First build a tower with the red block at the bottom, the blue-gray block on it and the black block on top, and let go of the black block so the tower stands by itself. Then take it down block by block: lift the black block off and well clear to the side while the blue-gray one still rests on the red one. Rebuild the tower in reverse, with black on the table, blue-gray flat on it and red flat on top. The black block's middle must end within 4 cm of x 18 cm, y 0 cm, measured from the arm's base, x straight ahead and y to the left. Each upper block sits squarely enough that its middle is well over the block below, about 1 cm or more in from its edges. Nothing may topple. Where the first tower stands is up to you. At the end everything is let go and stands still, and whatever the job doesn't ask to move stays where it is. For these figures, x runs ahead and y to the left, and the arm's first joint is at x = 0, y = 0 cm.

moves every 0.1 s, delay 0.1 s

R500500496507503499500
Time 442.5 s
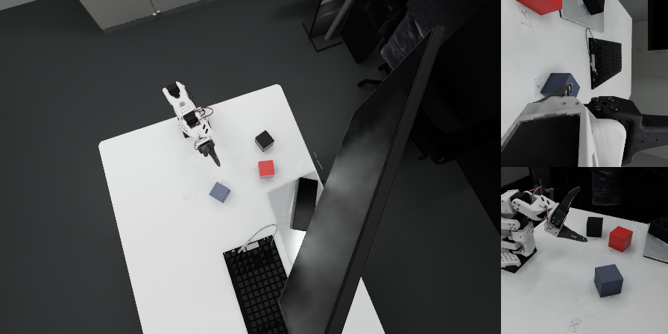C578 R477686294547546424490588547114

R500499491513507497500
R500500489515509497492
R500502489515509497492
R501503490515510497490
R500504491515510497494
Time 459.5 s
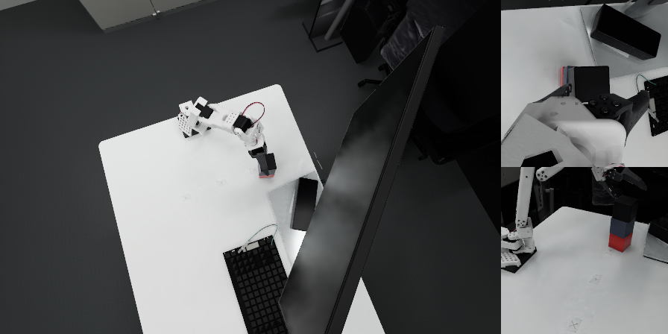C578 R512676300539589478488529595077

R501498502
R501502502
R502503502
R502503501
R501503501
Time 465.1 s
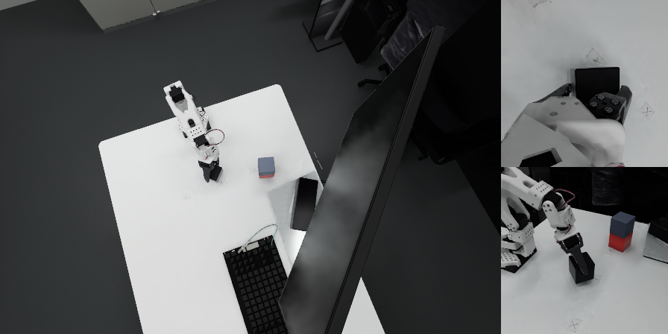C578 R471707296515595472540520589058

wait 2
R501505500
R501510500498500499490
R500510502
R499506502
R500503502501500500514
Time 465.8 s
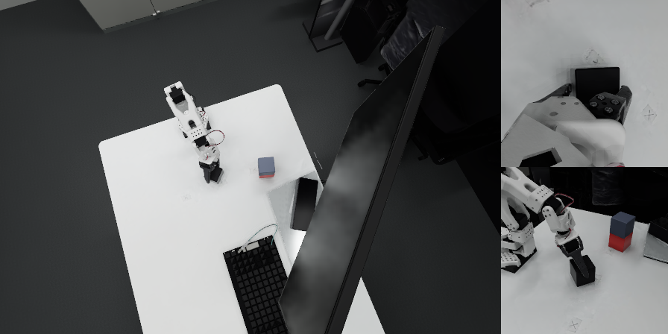C578 R471709295516594469540522589058

R500502502501500500514
R501499504501500500519
R502498506501500500510
R501486504500498500505
R500474504501496502500
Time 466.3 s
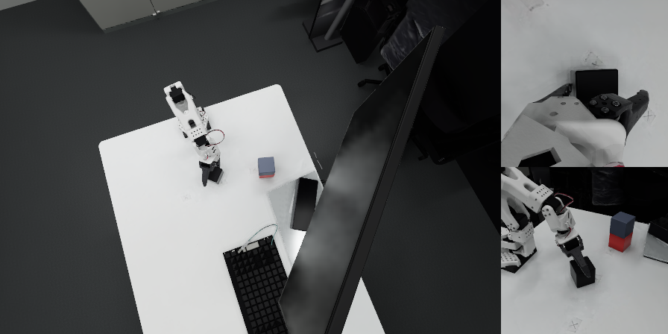C578 R471708296517593469541522588076

R512467502500492501500
R522468504501489500500
R533471505503487500500
R541475507504485500500
R539483507504487501500
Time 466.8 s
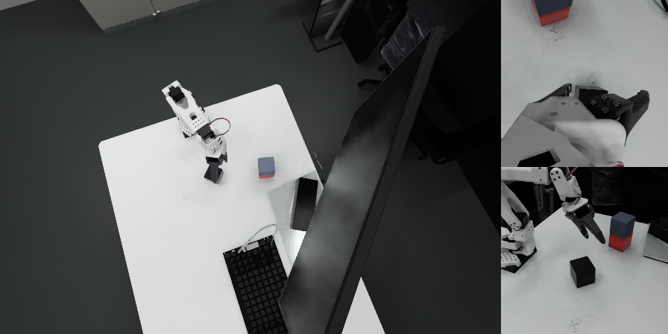C578 R483691297523593472525522594077

R534489506503489501500
R530492506503491502500
R530495506503491502500
R528498506502492502500
R522500506502493503500
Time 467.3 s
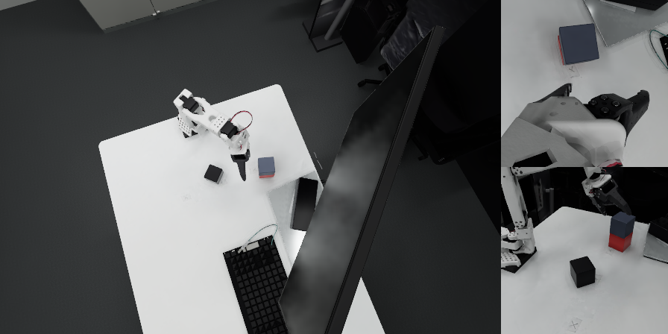C578 R501684299528594479507520598077

R517501505502495503500
R511502504502496502500
R509503503501497502500
R509505504502497502500
R507505504502497503500
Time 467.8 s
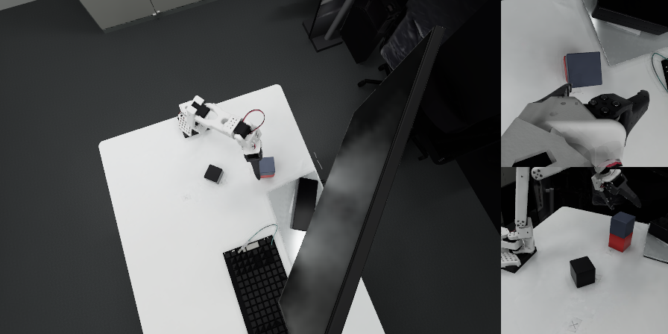C578 R509684299530594482499519598077

R505505504502497503500
R506505504501497502500
R506505504501497502500
R506505504501497503500
R503504503501498503500
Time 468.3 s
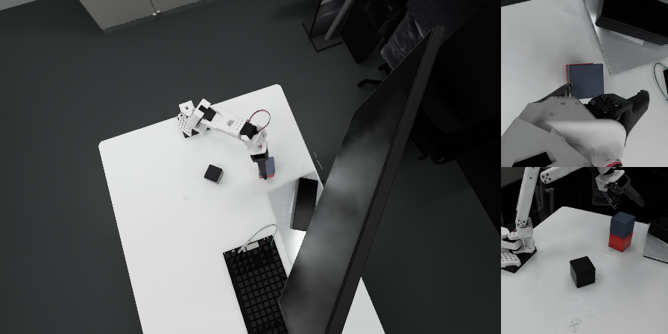C578 R513685300530594483496519598077

R500503503
R499502503
R499503503
R498503503
R498503503
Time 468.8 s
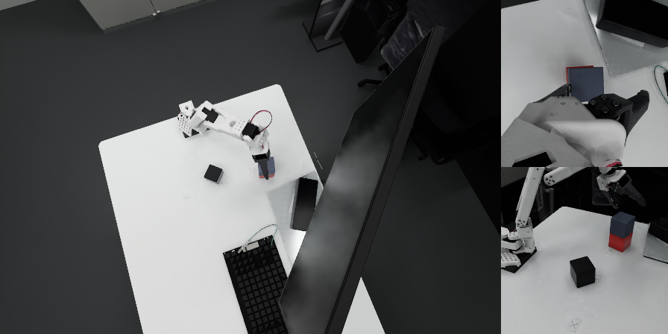C578 R514685300530594483495519598077

R499502502
R500501502
hold
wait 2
R499512500502500504500
R499523501505500508500
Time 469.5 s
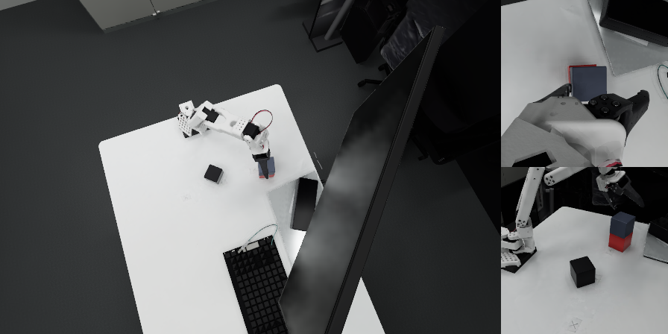C578 R513686301527595485494517598077

R499525500505501509500
R500521498503500506500
R501514496501500503492
R500510495500501501492
R501504496499500499460
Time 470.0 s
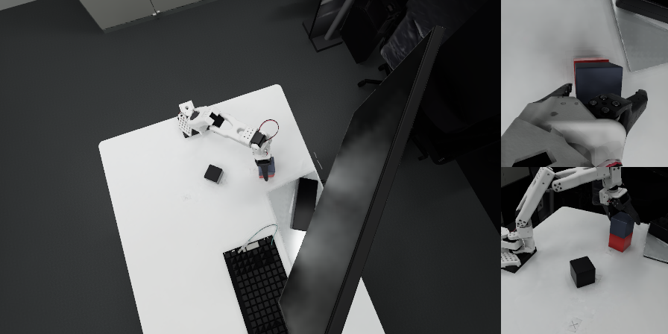C578 R513697301515599492492509599073

R501500497499500499460
R501499497499500499460
R500500499500500500460
R500500499500500500460
R501501498499500499460
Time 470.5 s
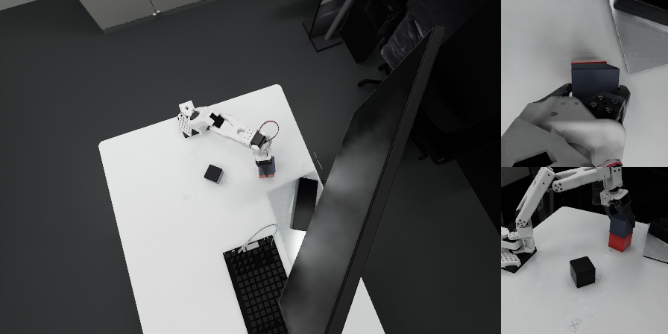C578 R513697300516598491492510599055

R500491499499501497490
R500481499498503495490
R494481498499505496490
R489482497499506497490
R476489497501509500490
R468491496501511501490
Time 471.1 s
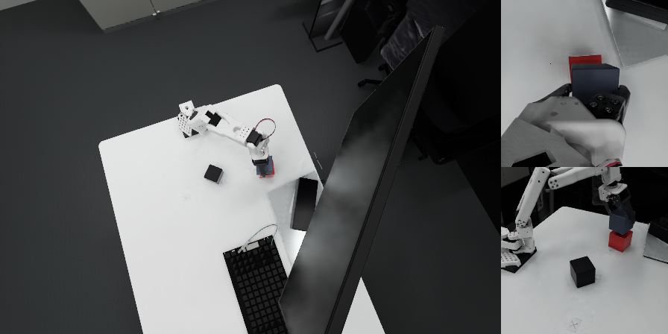C578 R509693300516598491497510599055

R467491495501511500490
R468494495499511499490
R467497495498511498490
R466498495498512498490
R468499495498511498490
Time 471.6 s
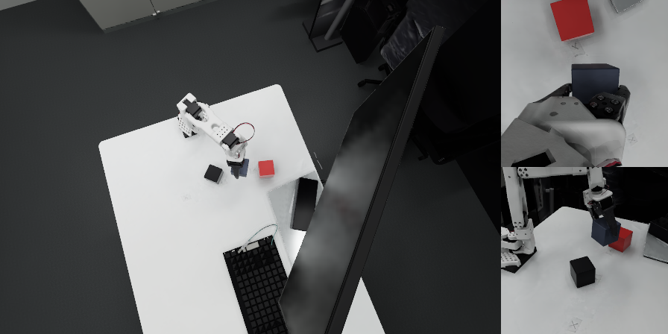C578 R491692298510599491518507598055

R471501495498510499490
R476500496498508499490
R481499497497506499490
R489499497497504498490
R491499497497503499490
